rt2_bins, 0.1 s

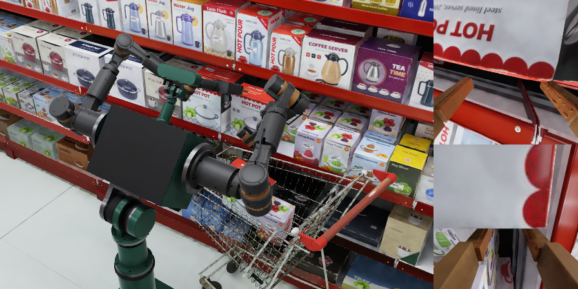R 791 -138 211, 98 20 4, -5 1 100, 31. L 780 51 247, 86 -24 -45, 15 96 -22, 72. Base. Head 0 30. Camera -826 -907 1237, 69 46 -56, 56 -83 0

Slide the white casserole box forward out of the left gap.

0 125 127 128 128 129 128 149 125 127 128 128 128 128 2 128 128 128 128 128
